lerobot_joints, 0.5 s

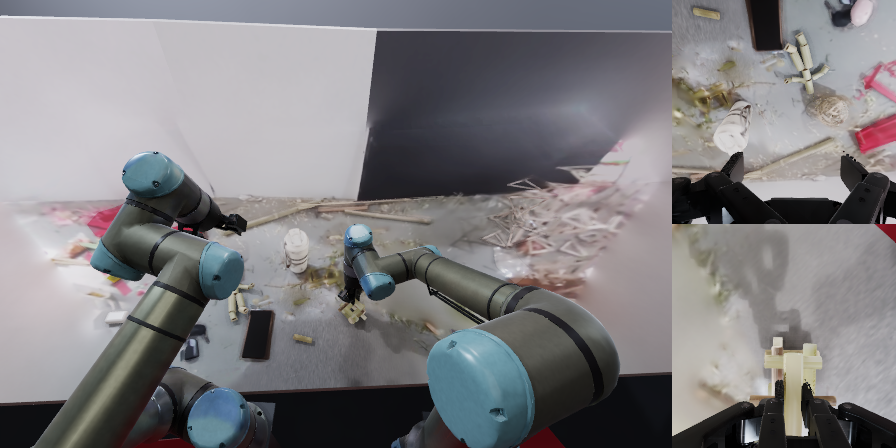R joints 111 -84 120 -125 -92 -24, 378 -11 96, -3 -3 -100, -71 70 0, 17. L joints 72 -127 113 -103 -82 -15, 370 352 417, 46 1 -89, 1 100 2, 88. Camera -123 58 962, 70 1 -71, 4 -100 3
{"right_j1.pos": 111.1, "right_j2.pos": -83.6, "right_j3.pos": 119.7, "right_j4.pos": -124.6, "right_j5.pos": -91.7, "right_j6.pos": -23.7, "right_grip.pos": 20, "left_j1.pos": 71.6, "left_j2.pos": -127.0, "left_j3.pos": 113.0, "left_j4.pos": -102.6, "left_j5.pos": -81.5, "left_j6.pos": -14.5, "left_grip.pos": 100}

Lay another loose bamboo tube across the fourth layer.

{"right_j1.pos": 109.3, "right_j2.pos": -82.5, "right_j3.pos": 119.9, "right_j4.pos": -125.7, "right_j5.pos": -92.0, "right_j6.pos": -25.1, "right_grip.pos": 0, "left_j1.pos": 71.6, "left_j2.pos": -127.0, "left_j3.pos": 113.0, "left_j4.pos": -102.6, "left_j5.pos": -81.5, "left_j6.pos": -14.5, "left_grip.pos": 100}
